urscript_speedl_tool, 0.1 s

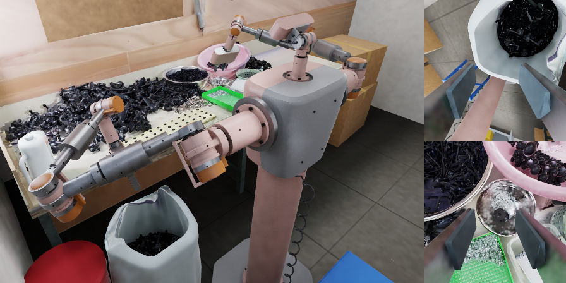R 38 600 1605, -25 83 49, 89 1 45, 41. L -275 721 781, 33 92 -21, -42 34 84, 47. Camera 740, 0 56 83, 100 0 0

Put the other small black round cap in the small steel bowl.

halt
